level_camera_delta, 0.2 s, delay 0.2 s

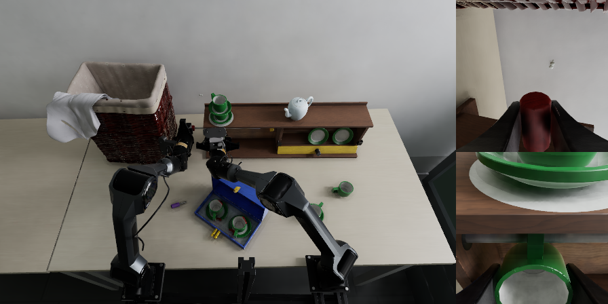R -62 880 661, 1 41 91, 100 2 -2, 51. L -181 847 678, 5 31 95, 1 -95 31, 23. Camera 998, -2 83 55, 100 3 0

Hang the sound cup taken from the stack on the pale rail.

R500500500500500500513 L488500500501496500490
